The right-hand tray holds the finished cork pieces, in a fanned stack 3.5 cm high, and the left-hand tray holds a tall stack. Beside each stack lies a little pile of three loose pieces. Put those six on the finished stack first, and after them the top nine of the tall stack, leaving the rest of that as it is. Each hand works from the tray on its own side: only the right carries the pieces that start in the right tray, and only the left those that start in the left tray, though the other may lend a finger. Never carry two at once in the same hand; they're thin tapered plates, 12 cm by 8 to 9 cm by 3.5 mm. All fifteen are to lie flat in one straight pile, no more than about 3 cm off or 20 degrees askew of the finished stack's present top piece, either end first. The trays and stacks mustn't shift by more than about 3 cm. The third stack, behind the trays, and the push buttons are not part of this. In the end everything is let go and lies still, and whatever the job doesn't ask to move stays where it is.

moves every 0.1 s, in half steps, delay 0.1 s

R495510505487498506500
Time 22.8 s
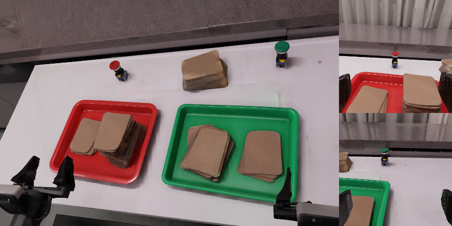C555 R529636294514518597599500486100 L386629315513508599599496487100

R489518510475494509500
R479522521454492516500
R472510532442490522500
R464496549435492523500
R458496562428494522500
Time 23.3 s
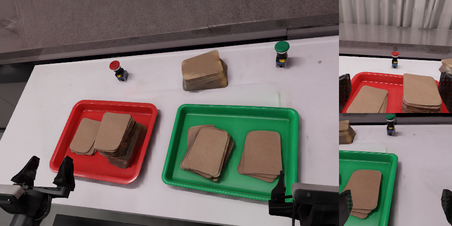C555 R524645297504554584599508490100 L386629315513508599599496487100

R452510575424498517500
R447524584419500511500
R443544583422500503500
R440556579423500498500
R442560561433502495500
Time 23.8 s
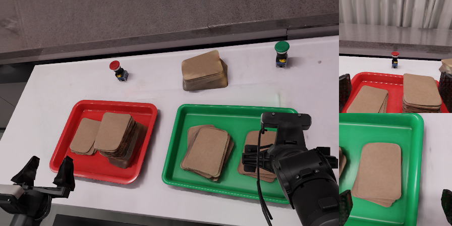C555 R513655313498592538599508486100 L386629315513508599599496487100

R448556546443502494500
R461540528459502494500
R474524516469502492500
R488500504481502495500
R497480496492502497500
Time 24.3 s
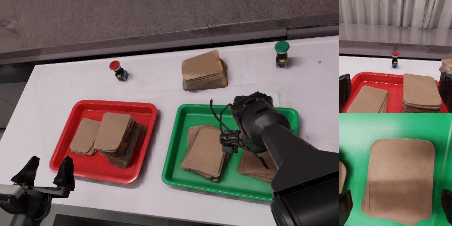C555 R505668320501599511599500483100 L386629315513508599599496487100

R503470494
R503466494
R503466494
R505466491
R505470491
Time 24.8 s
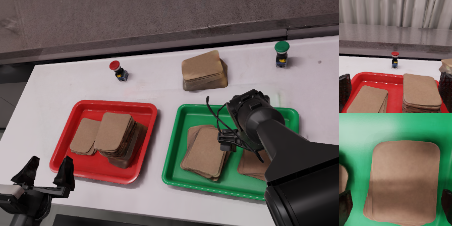C555 R504668321502600509598500482100 L386629315513508599599496487100

R503480492
R503490494
R501496496
hold
hold
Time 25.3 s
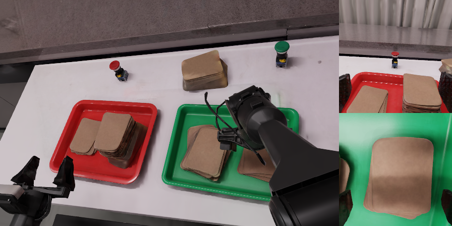C555 R504665320502600508598499482100 L386629315513508599599496487100

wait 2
R504510501
R508518503
R511530505
R513540504502498500500
R512546502
R512546500
R510538501
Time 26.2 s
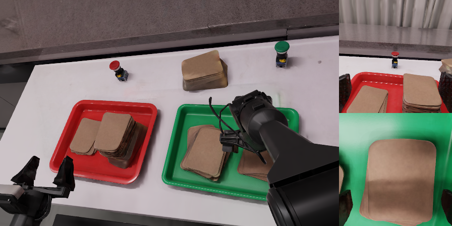C555 R505670321502600509599500483100 L386629315513508599599496487100

R508530501
R508522501
R508516499
R508514499
R510514499
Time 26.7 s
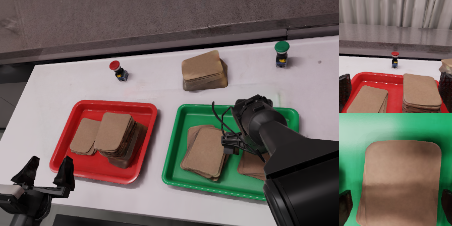C555 R505673321501600510599500483100 L386629315513508599599496487100

R510514499
R510514499
R506510499
R504504499
hold
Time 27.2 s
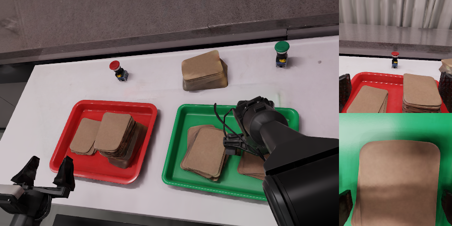C555 R506674321502600509599500483100 L386629315513508599599496487100

hold
hold
R500502500
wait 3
R500502500500500500477
R500502500500500500477
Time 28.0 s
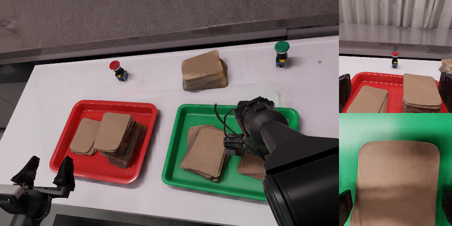C555 R506675321502600509599500483094 L386629315513508599599496487100

R500500500500500500490
R500500500500500500494
R500500498500500500494
R500500500500500500494
R500480500500500500504
R500460500
R500446498
R498440500
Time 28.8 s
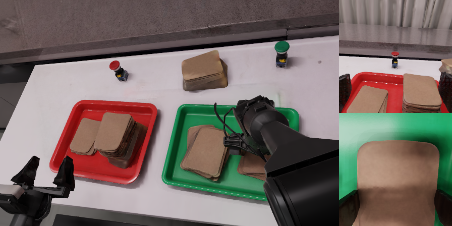C555 R507671321502600510599499484084 L386629315513508599599496487100

R498456502
R496474501
R496486501
R496488501
R494488503
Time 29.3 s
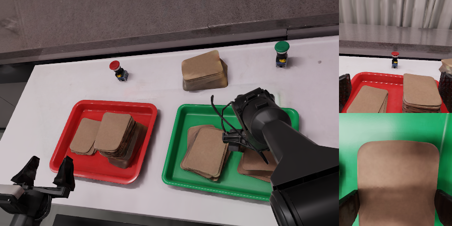C555 R507668320503600509599499484084 L386629315513508599599496487100

R494488503
R496490503
R496494501
hold
hold
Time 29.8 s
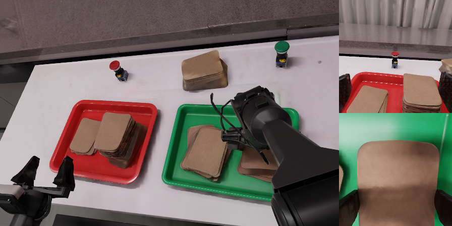C555 R506666321502600510599499483084 L386629315513508599599496487100

hold
R482488502500502500500
R464474503
R428470506500508500500
R400472508500512500500
R386484508498514500500
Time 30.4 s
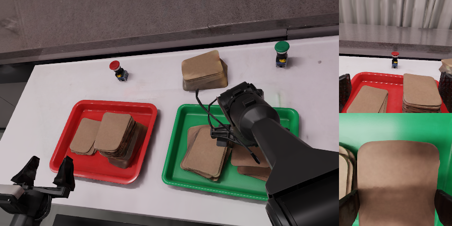C555 R496661323501599511598501481084 L386629315513508599599496487100

R382498506496514499500
R398514506498512498500
R414522506498512498500
R444530504500510498500
R468534504500506498500
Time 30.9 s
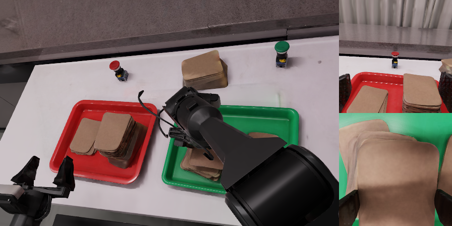C555 R476662324501600509597501474084 L386629315513508599599496487100

R486530504
R495522507
R499512506
R501508506
R503506504504500497517
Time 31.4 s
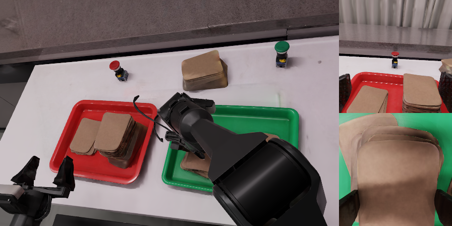C555 R473667324502600507596500472084 L386629315513508599599496487100

R502504502504500497517
R504504501502500498509
R504504501
R502504500
hold
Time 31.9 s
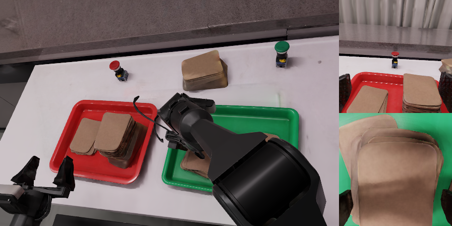C555 R473667324503600508596500472099 L386629315513508599599496487100

hold
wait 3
R510478499
R520456497
R565450489502494500500
R609450485502490498500
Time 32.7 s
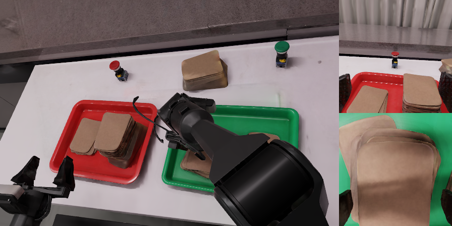C555 R476664324503600510596500473099 L386629315513508599599496487100

R641480483500488498500
R647510482500486498500
R621534485500486498500
R594546493500488502500
R555544501500492502500
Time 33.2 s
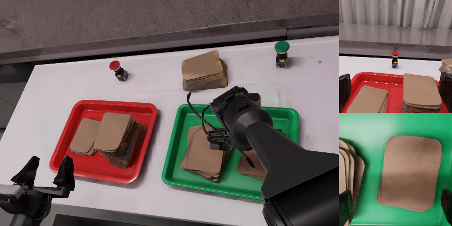C555 R501664320504600509598498480099 L386629315513508599599496487100

R531540504
R511526505
R505518503
R502510502
R502508502
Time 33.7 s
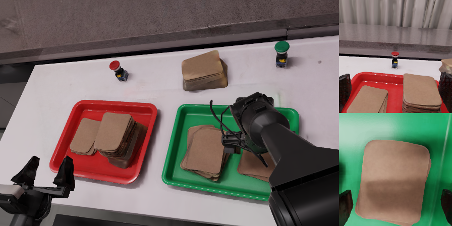C555 R506669320503599510599499483099 L386629315513508599599496487100

R502508500
R502508500
R502506500
hold
hold
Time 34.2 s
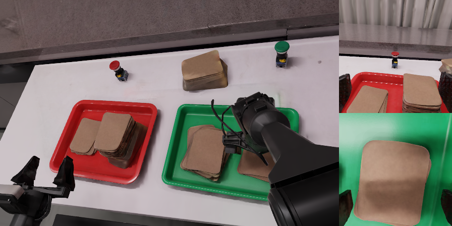C555 R507670320503600509599499483099 L386629315513508599599496487100

hold
hold
R496510501500508500500
R492520501502516502500
R492526501502520502500
R492526501502518500500
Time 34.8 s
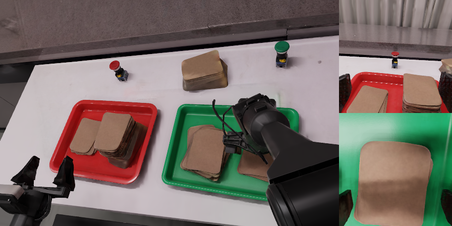C555 R506673320502600509597500475099 L386629315513508599599496487100

R494518501500510498500
R494512501
R496506501
R496504503
hold
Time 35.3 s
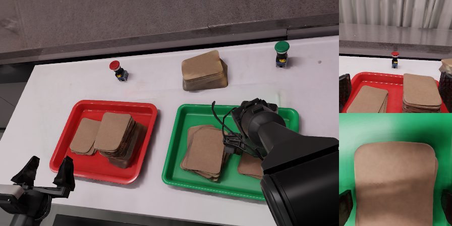C555 R506676320503600508595500470099 L386629315513508599599496487100

hold
hold
hold
hold
hold
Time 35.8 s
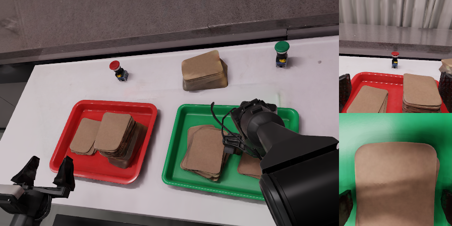C555 R506676320504600509596499471099 L386629315513508599599496487100

hold
hold
R500500500502500500478
R500500500502500500478
R500500500500500500490
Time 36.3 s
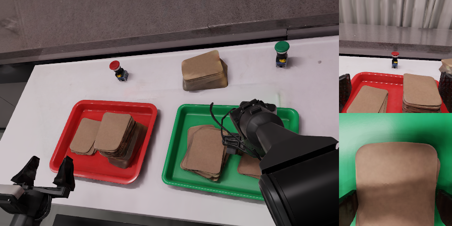C555 R506676320504599509596499471084 L386629315513508599599496487100

R502500500500500500494
R502500500500500500494
R500500500500498500494
R500476498500498500504
R500452498
R502438498
R500436500
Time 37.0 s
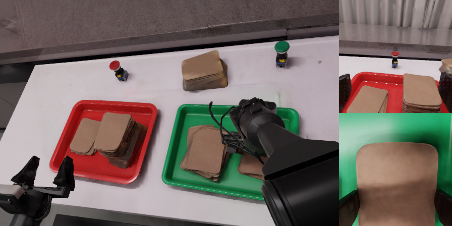C555 R506671320504599510596499472084 L386629315513508599599496487100

R498456500
R498476500
R498490500
R496492501
R496492503
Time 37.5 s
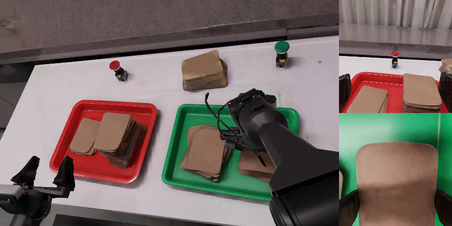C555 R506666320504599510596498472084 L386629315513508599599496487100

R496492503
R498494502
R498496500
hold
hold
hold
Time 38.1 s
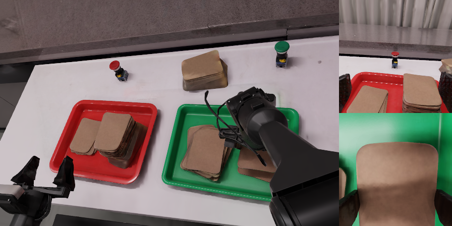C555 R505665320504599510596499472084 L386629315513508599599496487100

hold
R484488502
R466476505
R431470510500504502500
R405472511
R389486511498506500500
R386500510496506501500
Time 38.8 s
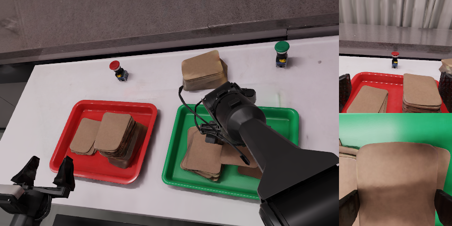C555 R493660323503599511596501472084 L386629315513508599599496487100

R400514510496506499500
R417522509498506498500
R444530506
R468534504
R488528504
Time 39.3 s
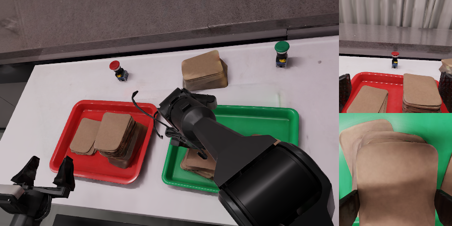C555 R474664323503600507595499470084 L386629315513508599599496487100

R497520506
R499512508
R503508506
R505506503502500500517
R505504503502500500517
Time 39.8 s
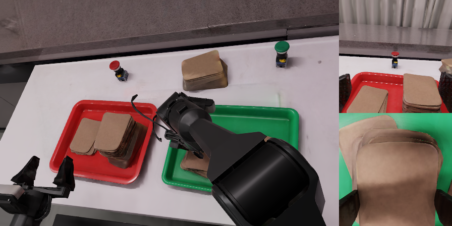C555 R473666324503600508595499470090 L386629315513508599599496487100

R504504501502500498510
R504504501
R504504501
R502502502
R502502500
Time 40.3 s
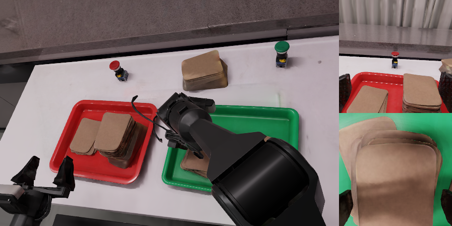C555 R473667324504600508595499470099 L386629315513508599599496487100

hold
hold
hold
hold
R508478499 L499514506488498504500
R518456498 L496528513477498507500
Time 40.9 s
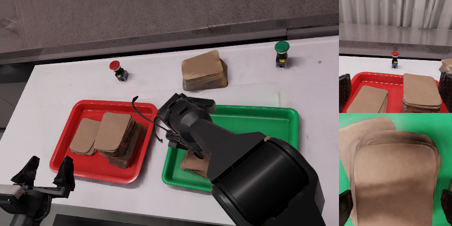C555 R473667324504600508595499469099 L386630315513509599599496487100

R563450487 L491542523456496516500
R606450481500498500500 L488542532442494522500
R634486476500496500500 L484530545435496527500
R639518471 L481520555431496530500
R610544479 L477522568429500528500
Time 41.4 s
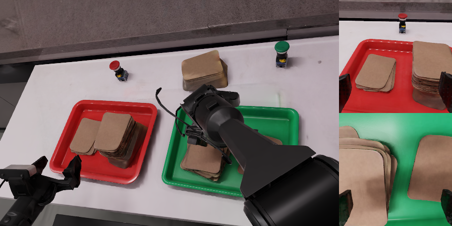C555 R491661321505599509595498470099 L384641320506546589599504491100

R583554489 L474526576425504526500
R546550500 L474536586424510521500
R525544503 L474546592421512515500
R509528505 L474558590424514508500
R502518502 L473564582428514502500
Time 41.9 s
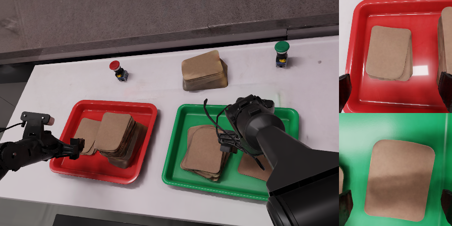C555 R504669319504599510596499472099 L378650337498587550597515479100

R500510500 L475560566439514496500
R500510500 L481552549447514493500
R500510500 L488534528458510492500
R502508500 L494518515468508490500
R502506500 L500496500481504493500
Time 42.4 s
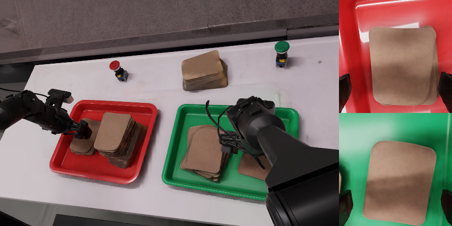C555 R505670319503599510596499472099 L371668353501599512594503465100

L507480489489500493500
L510470484493498495500
L510468484495498495500
L510466484495498495500
L510468483495498495500
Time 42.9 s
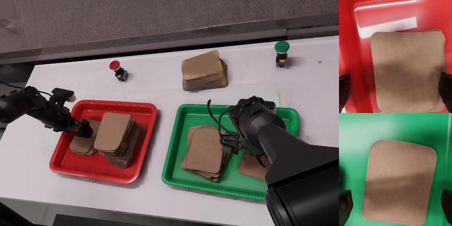C555 R505671319503600509596500471099 L371669354502600510593502465100

L510470484495498497500
L506478487
L505486491
L503494494
hold
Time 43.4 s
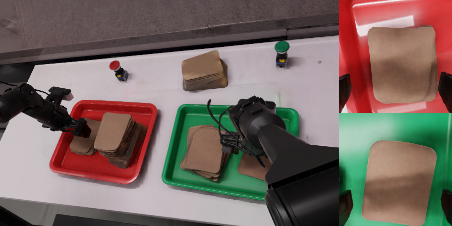C555 R505671319503600509596500471099 L372665352503600508594500465100

hold
hold
hold
R500510500500510498500
R502522498500520500500
R502526498502522500500
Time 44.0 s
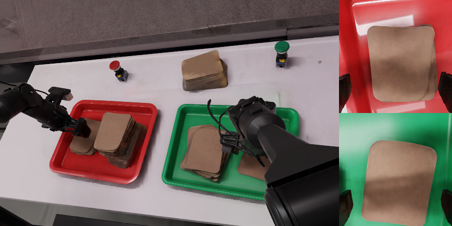C555 R505672319503600509594500467099 L372665352503600508594500466100

R502528498502520498500
R502522498500512498500
R500516498
R499510496
R499506494
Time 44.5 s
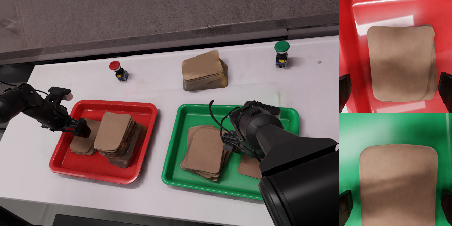C555 R505676319504600509591500458099 L372665352503600508594500466100

R499504494
R499504494
R499504496
R499504496
R499502496
